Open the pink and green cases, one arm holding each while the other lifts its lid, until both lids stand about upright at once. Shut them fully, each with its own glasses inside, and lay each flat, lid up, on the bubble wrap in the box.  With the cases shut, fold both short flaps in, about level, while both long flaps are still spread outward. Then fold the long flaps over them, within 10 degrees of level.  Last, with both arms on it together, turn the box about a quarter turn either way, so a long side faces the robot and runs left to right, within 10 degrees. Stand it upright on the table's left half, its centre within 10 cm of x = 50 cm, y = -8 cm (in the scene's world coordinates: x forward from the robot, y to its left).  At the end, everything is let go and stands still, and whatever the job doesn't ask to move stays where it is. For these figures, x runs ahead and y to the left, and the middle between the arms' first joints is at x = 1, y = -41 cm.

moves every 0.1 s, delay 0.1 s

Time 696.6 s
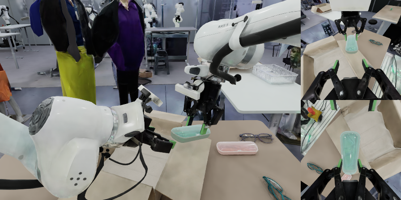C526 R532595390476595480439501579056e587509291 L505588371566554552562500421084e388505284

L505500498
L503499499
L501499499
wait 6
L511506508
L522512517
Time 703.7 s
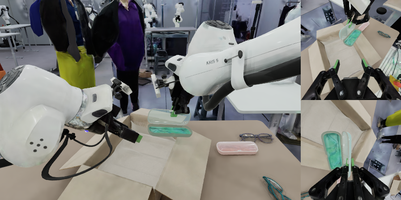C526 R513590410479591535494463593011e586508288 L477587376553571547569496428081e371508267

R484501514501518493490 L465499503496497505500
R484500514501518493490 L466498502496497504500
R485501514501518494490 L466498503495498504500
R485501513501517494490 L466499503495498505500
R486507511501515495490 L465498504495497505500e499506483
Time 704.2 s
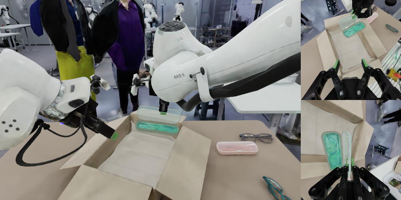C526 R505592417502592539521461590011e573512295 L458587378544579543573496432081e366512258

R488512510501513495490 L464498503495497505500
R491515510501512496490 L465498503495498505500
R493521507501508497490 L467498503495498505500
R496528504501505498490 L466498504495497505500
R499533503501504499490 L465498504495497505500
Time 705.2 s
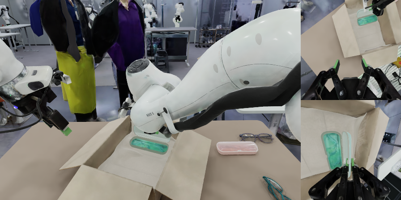C526 R500620421516591539535458584011e557522305 L419586382524592530582498442081e368514249

R500513500 L468499505495497505500
R500508500 L480499504497499503500
R500504501500500500527 L485499503498499502500
R500502500500500500527e503500504 L485500502498499502500
R500502500500500500526 L483499502497499503500
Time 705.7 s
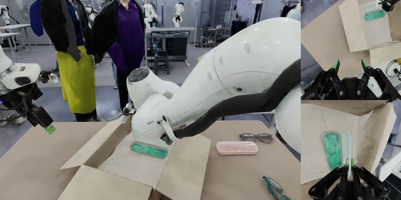C526 R500624421516591539535458584024e555523306 L409586383518595525584499445081e370513250

R501500501500501500517 L487498503498499502500
R501498500500501500509 L490499503
L491499502499500501500
L492500501
L492499502498500502500
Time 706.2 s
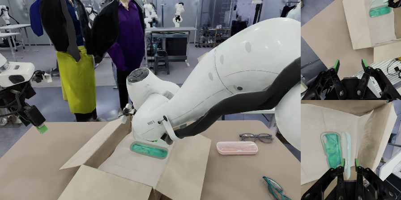C526 R500623421516591539535458584037e556523306 L404586383516596523584499446081e371513251

L492500502
L493499502499499501500
L496499501
L498499501
hold
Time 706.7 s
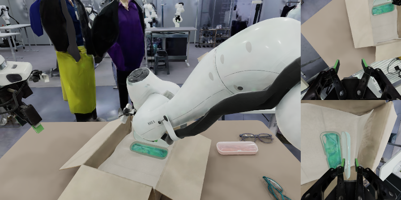C526 R500623421516591539536458584037e557522306 L402586384515597522585499447081e371512252

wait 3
R497483492
R495465485
R509455484495498501500
R527461490491496501500
R537482499490495502508
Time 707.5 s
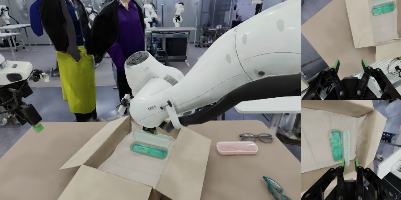C526 R504607416514593533534464587037e563518302 L402586384514597522585500447081e371512252

R533495499492495502508
R527503497493496502505
R530501499494496502500
R533499499494496502500
R532501499494496502500
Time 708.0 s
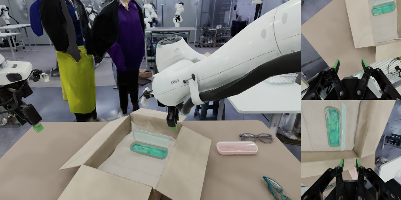C526 R522606416510597522528476593045e572514300 L402586384514597522585499447081e371512252

R531502499494496502508
R532502499494496502508
R532502499494496503506
R531504499495496503500
R531507500495496502500
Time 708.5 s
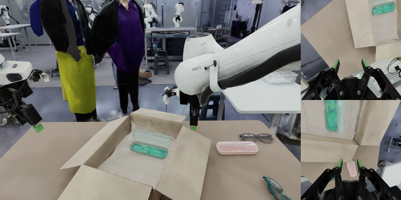C526 R540607415505599513522487597054e579512299 L402586384514597522585499447081e371512252

R530508500495496501500
R530508500496496502508
R530510500496496502508
R530511499497496502505
R530511501497496502500
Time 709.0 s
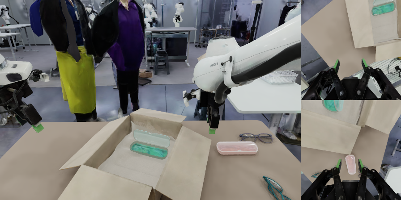C526 R557612414502600505515495599062e582512299 L402586384514597522585499447081e371512252

R530511501498496501500
R530512501498496501500
R529512501499496501508
R529512502499496501508
R528511502499497501506
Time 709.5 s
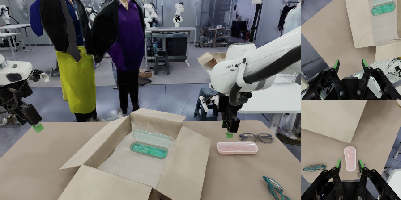C526 R574617413501600501508499600069e585512300 L402586384514597522585499447081e371512252

R516507502
R512506502500498501500
R512506502
R516506502500498501500
R512505502
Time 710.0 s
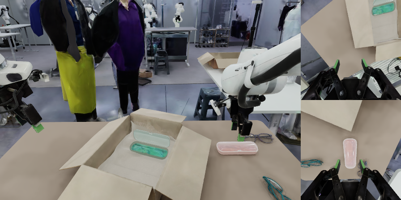C526 R583621413500600500504500600069e586512301 L402586384514597522585499447081e371512252

R507504502
R506504502500499500500
R506503502
R507503502500499501500
R507503502
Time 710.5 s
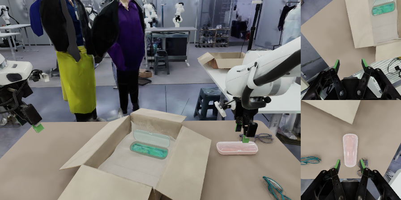C526 R587622413500600500503500600069e587512302 L402586384514597522585499447081e371512252

R506503502
R502502502
R500501502
R500501502
R500501502
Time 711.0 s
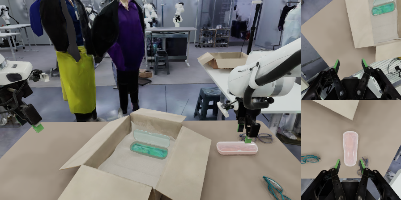C526 R588623413500600500503500600069e587512302 L402586384514597522585499447081e371512252

hold
hold
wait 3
R500509500500499500500
R500516500
R501519500
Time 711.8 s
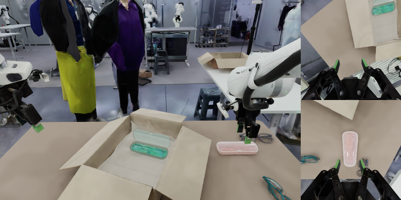C526 R588626414500600500502500600069e586513303 L402586384514597522585499447081e371512252

R501514501
R500505500
R500505500
R500506499
R500509500
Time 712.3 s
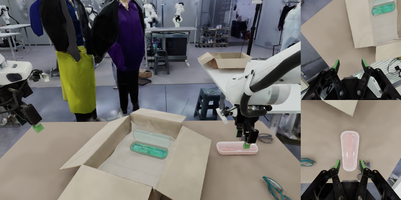C526 R588631414500600500502500600069e585514306 L402586384514597522585499447081e371512252

R500508500
R499507500
R499506499
R500504500500500500473
R500502500500500500473
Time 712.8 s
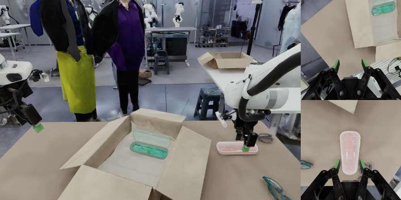C526 R588634414500600500502500600061e584515307 L402586384514597522585499447081e371512252

R500500500500500500477
R500500500500500500485
R500500500500500500486
R500500500500500500486
R500485500 L511501498502501499500
R500470500 L522501497503502497500
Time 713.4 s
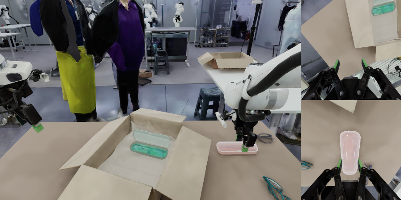C526 R588633414500600500502500600057e585514306 L403586384515596522584500446081e371512252

R500465498 L525501497504502497500
R495468495499498501490 L524501497504502496500
R490472494498496501490 L529500496505502496500
R487467493498495501490 L534501495505503495500
R493475495499496501490 L522501496504502497500
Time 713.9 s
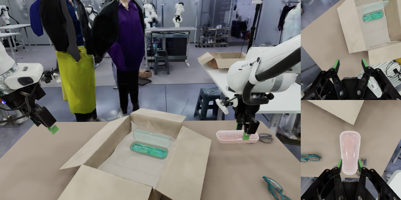C526 R584614413498600499496501600057e588511300 L419586382523593529581498442081e368514250

R486485491498494502490 L522501497504502496500
R475490488498491504490 L529500496505502496500
R468486486498490505490 L537501495506503495500
R471485485498491505490 L534502496506502495500
R472490484498491505490 L533501496506503495500
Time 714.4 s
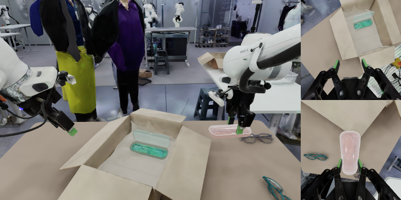C526 R571607407491599494479504598057e589510295 L435587380532588536578497437081e366514250

R469492485498490505490 L534501495505503495500
R469491485498490505490 L534500496505502495500
R470490485498491505490 L534501497505503495500
R470490485499491505490 L534502497506503495500
R470490485499490505490 L534502497506503495500
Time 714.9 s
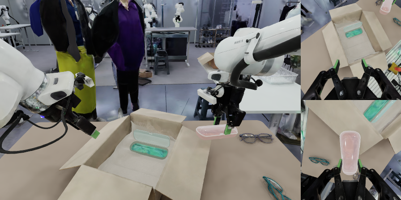C526 R554603399483598490461503592057e589509292 L453587377542581541574497432081e365513254

R471490485498490505490 L533502496506502495500
R471490485498491505490 L534501496505502495500
R470490486498491504490 L533501497505503495500
R470490485498490504490 L533501498505503495500
R470490486498490505490 L533501498505503495500
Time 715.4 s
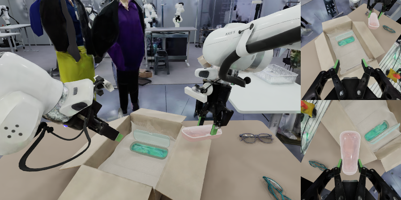C526 R537598392478596483444502583057e588509291 L471587375551573546569497428081e369510263

R470490487498491505490 L534501497506502495500
R484495492499495503490 L534501497506502495500
R495498498 L534501497506503495500
R503501501 L533501498505503495500
L532500498505502495500
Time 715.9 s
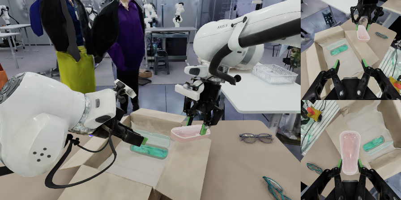C526 R532596390475595481439500579057e587509291 L490587372560563549565498424081e376507274

L529501498505502496500
L525500498504502496500
L519500499503501497500
L509499501
L508500501502500499500
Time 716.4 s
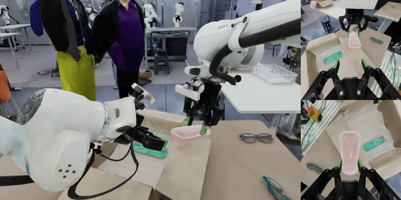C526 R532596390475595481439500579057e587509291 L500588371564558551563499422081e384505282

L509499500502501498500
L511501499502501498500
L507501501
L505499501502500499500
L506499500
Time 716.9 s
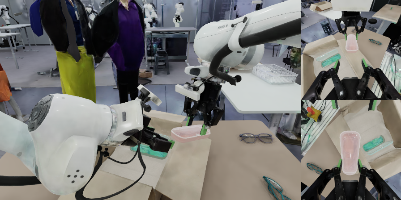C526 R532596390475595481439500579057e587509291 L505588371566555551561500421081e388505284

L506500500502501499500
L507500500
L503499501
hold
hold
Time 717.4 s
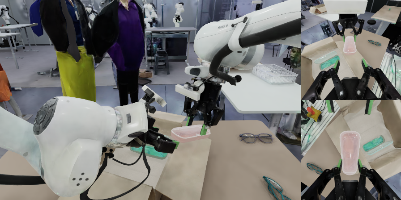C526 R532596390475595481439500579057e587509291 L507588370567554551560500420081e389505285

hold
hold
hold
hold
hold
hold
